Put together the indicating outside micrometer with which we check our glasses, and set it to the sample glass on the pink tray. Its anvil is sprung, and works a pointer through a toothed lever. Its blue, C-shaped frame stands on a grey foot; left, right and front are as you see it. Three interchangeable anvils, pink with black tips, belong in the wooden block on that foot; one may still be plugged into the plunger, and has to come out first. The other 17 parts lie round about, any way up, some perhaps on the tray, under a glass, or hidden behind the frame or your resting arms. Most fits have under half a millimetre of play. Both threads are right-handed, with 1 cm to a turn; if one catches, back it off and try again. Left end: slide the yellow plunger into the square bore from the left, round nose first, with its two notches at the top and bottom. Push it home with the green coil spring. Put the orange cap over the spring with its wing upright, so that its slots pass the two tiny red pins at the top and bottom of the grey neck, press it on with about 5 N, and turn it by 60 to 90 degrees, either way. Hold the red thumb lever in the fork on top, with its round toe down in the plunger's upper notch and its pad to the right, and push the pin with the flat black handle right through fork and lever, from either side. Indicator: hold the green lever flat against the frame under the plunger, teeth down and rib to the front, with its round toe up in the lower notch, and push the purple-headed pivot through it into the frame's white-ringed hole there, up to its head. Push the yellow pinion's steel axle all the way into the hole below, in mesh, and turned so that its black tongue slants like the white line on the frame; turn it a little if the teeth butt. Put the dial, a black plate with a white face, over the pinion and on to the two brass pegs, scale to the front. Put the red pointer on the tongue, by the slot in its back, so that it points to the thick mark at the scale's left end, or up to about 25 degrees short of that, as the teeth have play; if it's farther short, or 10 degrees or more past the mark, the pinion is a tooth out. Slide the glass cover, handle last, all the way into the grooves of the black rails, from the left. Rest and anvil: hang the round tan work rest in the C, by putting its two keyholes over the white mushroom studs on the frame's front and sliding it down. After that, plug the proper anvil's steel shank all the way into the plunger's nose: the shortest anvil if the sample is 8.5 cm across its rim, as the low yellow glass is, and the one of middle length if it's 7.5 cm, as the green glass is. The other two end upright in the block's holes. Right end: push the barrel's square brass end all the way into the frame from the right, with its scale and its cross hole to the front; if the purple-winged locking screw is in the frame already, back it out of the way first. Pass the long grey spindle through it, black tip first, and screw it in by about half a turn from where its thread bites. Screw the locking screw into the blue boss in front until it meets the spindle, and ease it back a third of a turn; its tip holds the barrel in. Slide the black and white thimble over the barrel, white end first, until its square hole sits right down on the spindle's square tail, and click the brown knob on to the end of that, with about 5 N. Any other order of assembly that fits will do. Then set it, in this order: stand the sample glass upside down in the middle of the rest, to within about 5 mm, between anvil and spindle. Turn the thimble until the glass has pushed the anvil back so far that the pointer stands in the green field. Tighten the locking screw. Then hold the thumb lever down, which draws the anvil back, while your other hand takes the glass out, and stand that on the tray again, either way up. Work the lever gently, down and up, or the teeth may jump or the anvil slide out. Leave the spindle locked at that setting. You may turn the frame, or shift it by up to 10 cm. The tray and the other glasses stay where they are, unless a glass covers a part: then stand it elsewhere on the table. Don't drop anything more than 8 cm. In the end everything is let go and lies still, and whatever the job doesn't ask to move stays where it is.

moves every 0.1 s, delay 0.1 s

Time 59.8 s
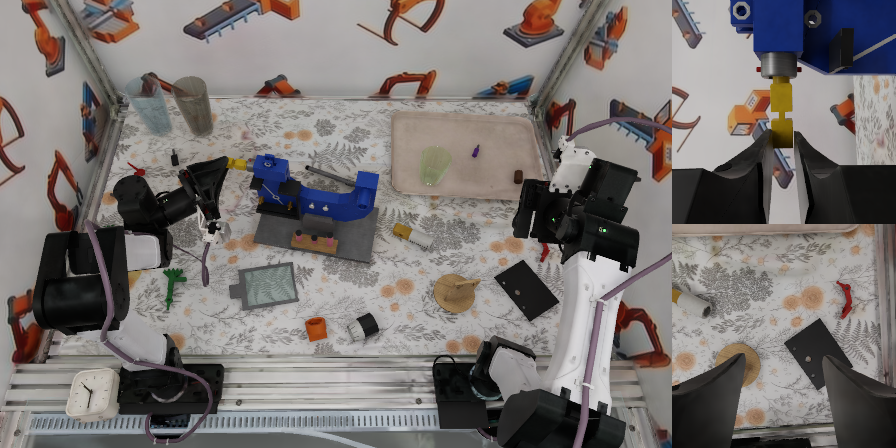C560 R599683356506572569600500491063 L454690391584500554502600497016

L490498506501497501490
L488497503501496501490
L488497503501496501490
L488498503501496501490
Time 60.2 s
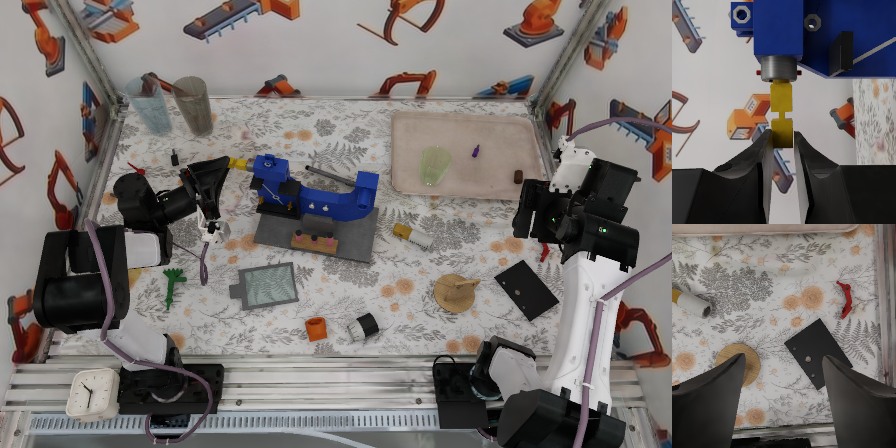C560 R599683356506572569600500491063 L454690391585500553501600498016

L488497503501496500490
L488497504501495500490
L488498504500495500490
L488497504501495500490
L491498503501496500490
L491498503501496500490
